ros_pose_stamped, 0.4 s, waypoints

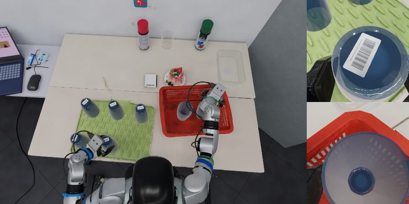R 446 -305 112, 60 -47 -65, -61 -79 1, 81. L 202 221 99, 59 -54 -60, -67 -74 1, 64. Camera 20 8 1015, 39 0 -92, 2 -100 0
right_pose: {position: {x: 0.4456, y: -0.3049, z: 0.1122}, orientation: {x: 0.861, y: -0.289, z: 0.394, w: 0.139}}
right_gripper: {position: 0.0813}
left_pose: {position: {x: 0.2020, y: 0.2206, z: 0.0992}, orientation: {x: 0.837, y: -0.318, z: 0.414, w: 0.164}}
left_gripper: {position: 0.0641}

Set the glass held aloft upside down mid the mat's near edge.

right_pose: {position: {x: 0.4468, y: -0.3063, z: 0.1145}, orientation: {x: 0.859, y: -0.287, z: 0.401, w: 0.139}}
right_gripper: {position: 0.0816}
left_pose: {position: {x: 0.2019, y: 0.2209, z: 0.0998}, orientation: {x: 0.838, y: -0.316, z: 0.412, w: 0.167}}
left_gripper: {position: 0.0478}
